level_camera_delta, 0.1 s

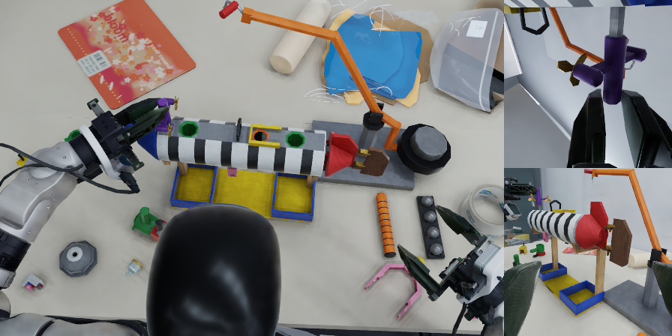R 238 702 302, -68 -21 70, 72 0 70, 81. L -131 615 453, 79 -2 62, -62 -1 79, 13. Camera 893, 0 87 50, 100 0 0

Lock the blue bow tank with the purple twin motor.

R500500500500500500501 L500509500500500501493
